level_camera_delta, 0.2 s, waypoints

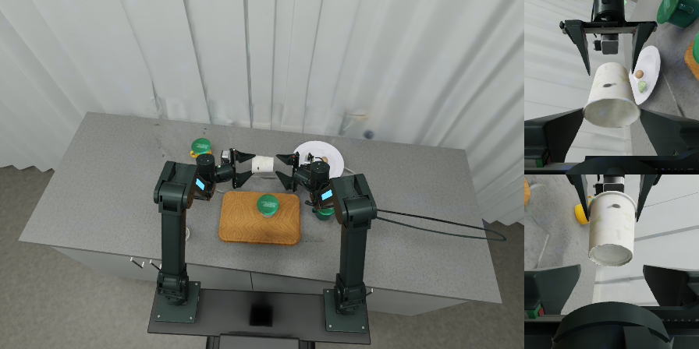R 59 974 604, -76 23 61, -1 -94 35, 74. L -34 975 608, 90 16 40, -2 94 -33, 71. Camera 1169, 0 87 50, 100 0 0

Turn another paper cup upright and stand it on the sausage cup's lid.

R520507506504490481496 L500499493513513510497
